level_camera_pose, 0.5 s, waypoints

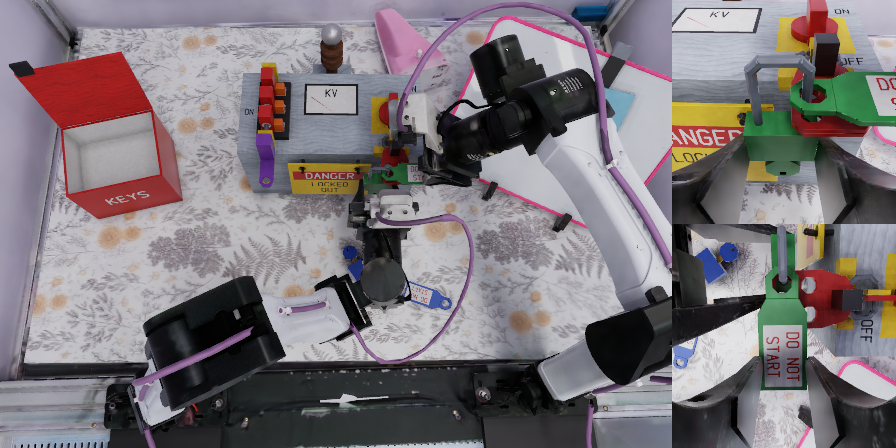R 136 674 304, -64 77 3, 0 -4 100, 33. L 67 732 303, -1 -4 100, 100 0 1, 42. Camera 893, 0 95 31, 100 0 0
R534668326436577503500496600033 L517683326499496600600500501042

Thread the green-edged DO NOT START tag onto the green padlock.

R534668326436577503499495600023 L517684326500496600600500500030
